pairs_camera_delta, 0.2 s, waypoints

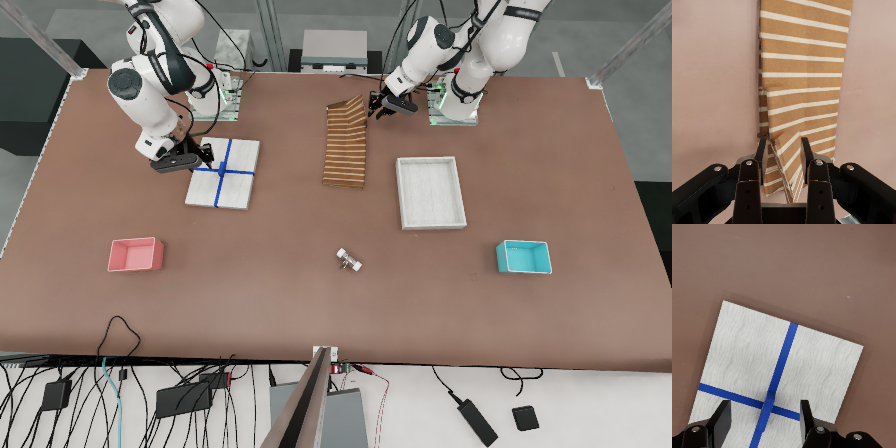R -442 -186 937, 0 32 95, -98 21 -7, 55. L 145 -413 1081, -43 28 86, -90 -14 -40, 33. Camera 1034, 0 -31 -95

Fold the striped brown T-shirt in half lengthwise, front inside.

R: rotation rx=+0.2 ry=+0.0 rz=-0.7 | L: position x=-2 y=+1 z=+2 rotation rx=+0.0 ry=+0.4 rz=-0.2 grip=-1
